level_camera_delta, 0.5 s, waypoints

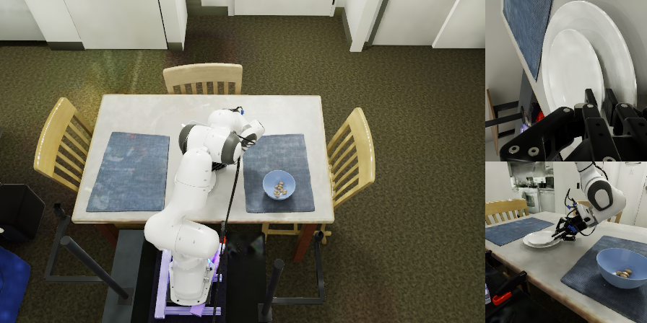R -159 1529 923, -74 53 -42, 45 85 28, 14. Camera 1563, 1 84 54, 100 -1 0

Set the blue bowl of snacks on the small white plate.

R553431516503494498501
